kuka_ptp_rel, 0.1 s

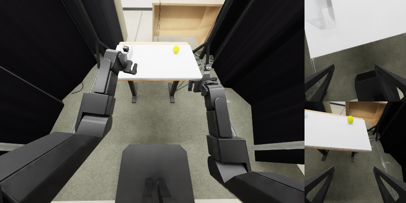R joints -8 9 0 -102 -3 1 53, 603 -253 130, 84 -5 -54, 1 -99 12, 99. L joints 35 -8 -9 77 15 -7 -83, 688 181 135, 46 -13 -88, -26 -97 1, 100. Torso joints 100. Base. Camera 219 26 545, 50 0 -86, 0 -100 1

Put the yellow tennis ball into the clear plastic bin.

R: GRIP(99.2)
L: GRIP(99.3)
SET_base({forward 4.9, left 1.1, turn_left -0.39})
